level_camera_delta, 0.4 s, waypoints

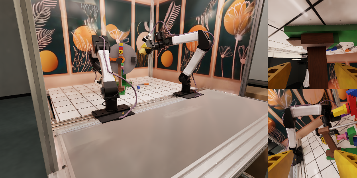R 57 2 1136, -92 19 -35, -23 49 84, 69. L -151 235 1093, 73 69 2, 0 -3 100, 73. Camera 328, 0 26 96, 100 0 0

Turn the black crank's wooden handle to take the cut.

R493442556475508503501 L477462486535507514506
